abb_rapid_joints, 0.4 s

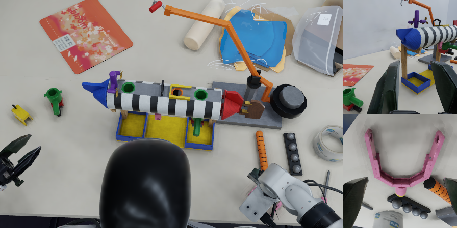R joints 6 -79 2 -35 -39 -6 73, 187 -262 40, 22 -20 -96, 70 72 1, 81. L joints 24 69 16 10 -89 -29 -72, 223 275 191, 70 -69 19, -70 -71 0, 33. Camera -101 -28 893, 50 1 -87, 3 -100 0
T_ROB_R: MoveAbsJ [5.6,-79.5,2.3,-34.9,-38.7,-6.1,72.7], vmax, fine, tool0;
T_ROB_R: g_MoveTo 80.8;
T_ROB_L: MoveAbsJ [23.5,68.9,15.7,9.9,-88.8,-29.0,-72.2], vmax, fine, tool0;
T_ROB_L: g_MoveTo 32.8;

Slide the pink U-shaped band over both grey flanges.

T_ROB_R: MoveAbsJ [3.3,-77.9,7.0,-31.3,-41.6,-6.8,70.1], vmax, fine, tool0;
T_ROB_R: g_MoveTo 81.8;
T_ROB_L: g_MoveTo 33.5;
